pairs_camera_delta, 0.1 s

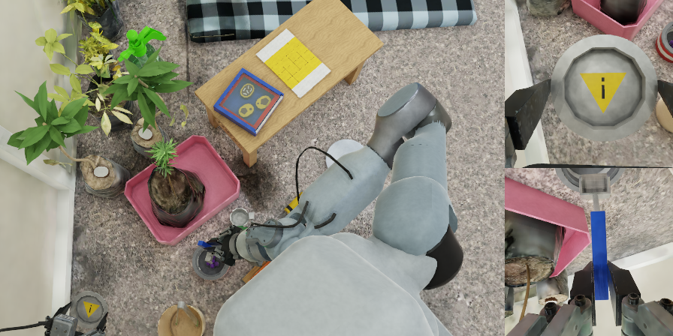R -111 194 1228, -63 15 76, -26 89 -39, 12. L -369 318 1120, 16 -41 90, 97 25 -6, 85. Camera 1436, 0 -25 -97

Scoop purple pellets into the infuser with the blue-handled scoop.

R: position x=-10 y=+12 z=+6 rotation rx=+3.5 ry=-1.6 rz=-7.8 grip=-12 | L: position x=+0 y=+0 z=+0 rotation rx=+0.0 ry=+0.1 rz=+0.1 grip=-10
